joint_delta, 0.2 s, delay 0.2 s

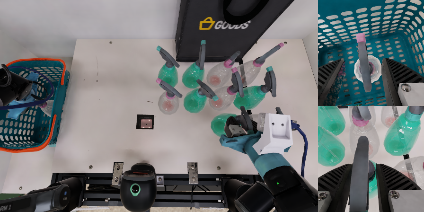R joints 34 39 -24 -36 48 58, 218 -267 143, 70 -4 -71, -8 -100 -2, 31. L joints 10 100 -55 48 45 -99, 315 480 58, 13 56 -82, 97 -23 -1, 49. Camera 140 -26 583, 28 1 -96, 1 -100 -1

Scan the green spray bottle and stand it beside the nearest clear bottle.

R500501502499496501469 L504521512524472469501
